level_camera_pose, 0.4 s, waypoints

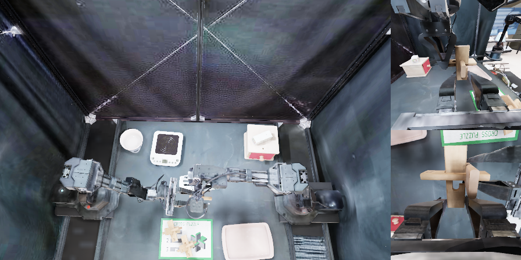R 29 1043 237, 9 100 -2, -99 9 8, 28. L 4 1075 196, 99 -5 -11, -11 -2 -99, 28. Camera 1257, 0 90 43, 100 -1 0
R507761309509600498401509508028 L501769299599495489489498401028

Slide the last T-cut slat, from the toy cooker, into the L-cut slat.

R506761310507600496401507507000 L503768300599494491491498400000
